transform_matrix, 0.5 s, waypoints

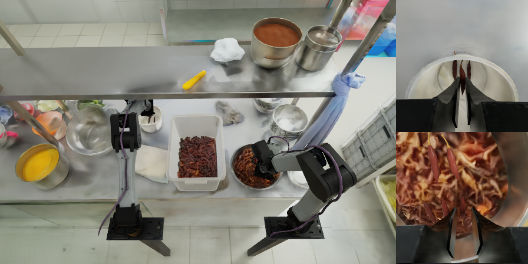R 239 -227 76, 38 -17 -91, -36 -93 2, 23. L 600 324 64, 55 -1 -84, 1 -100 1, 9. Camera -171 48 1087, 54 1 -84, 0 -100 -2
right matrix: 0.853 -0.358 0.380 0.239 -0.317 -0.934 -0.167 -0.227 0.415 0.022 -0.910 0.076; gripper: 0.023
left matrix: 0.837 0.006 0.546 0.600 0.013 -1.000 -0.009 0.324 0.546 0.015 -0.837 0.064; gripper: 0.009

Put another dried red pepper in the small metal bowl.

right matrix: 0.842 -0.361 0.400 0.236 -0.325 -0.933 -0.158 -0.226 0.430 0.003 -0.903 0.072; gripper: 0.024
left matrix: 0.856 0.006 0.517 0.595 0.009 -1.000 -0.003 0.322 0.517 0.007 -0.856 0.056; gripper: 0.024
